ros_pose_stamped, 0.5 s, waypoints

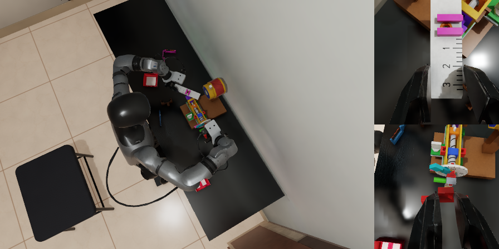R 291 -130 221, -6 63 -77, 99 14 4, 15. L 275 162 136, 36 -42 -83, -76 -65 0, 35. Camera 87 -322 1257, 12 25 -96, 90 -44 0
right_pose: {position: {x: 0.2906, y: -0.1302, z: 0.2211}, orientation: {x: -0.613, y: -0.715, z: -0.236, w: 0.241}}
right_gripper: {position: 0.0154}
left_pose: {position: {x: 0.2751, y: 0.1623, z: 0.1365}, orientation: {x: 0.869, y: -0.402, z: 0.262, w: 0.119}}
left_gripper: {position: 0.0349}

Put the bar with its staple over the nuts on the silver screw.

right_pose: {position: {x: 0.2981, y: -0.0955, z: 0.2244}, orientation: {x: -0.606, y: -0.679, z: -0.293, w: 0.293}}
right_gripper: {position: 0.0000}
left_pose: {position: {x: 0.2813, y: 0.1558, z: 0.1437}, orientation: {x: 0.844, y: -0.452, z: 0.256, w: 0.133}}
left_gripper: {position: 0.0000}
